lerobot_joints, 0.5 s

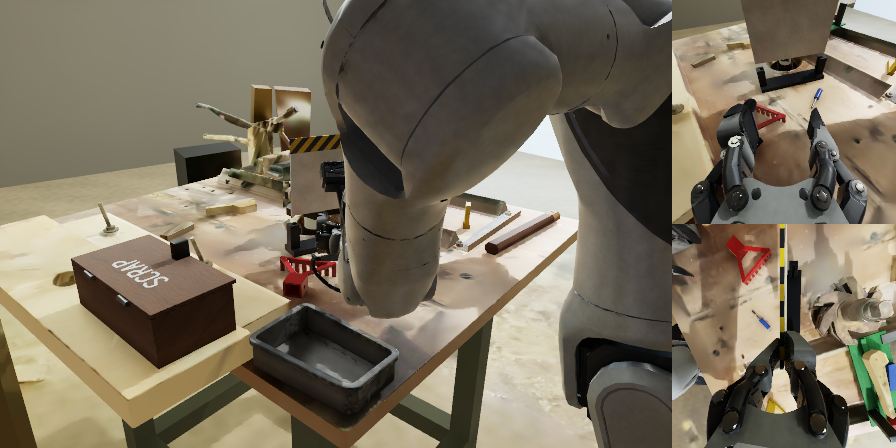R joints -5 -70 26 -83 -11 -13 79, 484 40 217, 15 52 -84, 95 -30 -2, 4. L joints 58 -1 -10 -123 30 11 36, 354 235 119, 80 -57 -18, -58 -82 0, 56. Camera -155 789 427, 64 -67 -37, -73 -69 0
{"right_j1.pos": -5.1, "right_j2.pos": -69.9, "right_j3.pos": 25.8, "right_j4.pos": -82.9, "right_j5.pos": -11.4, "right_j6.pos": -13.5, "right_j7.pos": 78.7, "right_grip.pos": 4, "left_j1.pos": 57.6, "left_j2.pos": -1.1, "left_j3.pos": -10.0, "left_j4.pos": -123.0, "left_j5.pos": 29.8, "left_j6.pos": 10.7, "left_j7.pos": 35.9, "left_grip.pos": 46}

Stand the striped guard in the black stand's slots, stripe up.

{"right_j1.pos": -0.6, "right_j2.pos": -68.8, "right_j3.pos": 19.5, "right_j4.pos": -79.8, "right_j5.pos": -8.2, "right_j6.pos": -15.1, "right_j7.pos": 74.3, "right_grip.pos": 0, "left_j1.pos": 57.6, "left_j2.pos": -1.1, "left_j3.pos": -10.0, "left_j4.pos": -123.0, "left_j5.pos": 29.8, "left_j6.pos": 10.7, "left_j7.pos": 35.9, "left_grip.pos": 46}
